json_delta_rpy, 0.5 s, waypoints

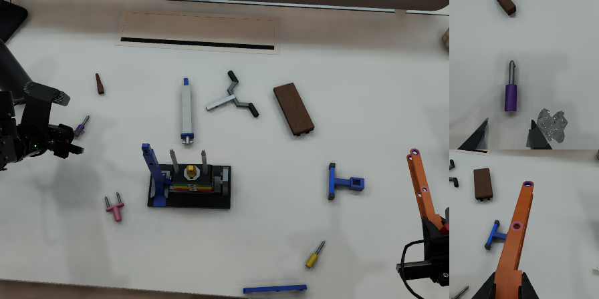R 304 -289 216, 83 12 -55, 15 -99 1, 18. L 503 337 56, 58 -19 -79, -29 -96 1, 31. Camera 149 0 765, 42 2 -91, 5 -100 0

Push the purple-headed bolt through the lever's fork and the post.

{"right": {"position": {"x": -20.2, "y": 0.4, "z": -6.4}, "rotation": {"roll": -0.1, "pitch": 2.1, "yaw": 0.8}, "grip": 0.00}, "left": {"position": {"x": 1.4, "y": 0.0, "z": 3.2}, "rotation": {"roll": 0.2, "pitch": -0.6, "yaw": -0.3}, "grip": 0.35}}
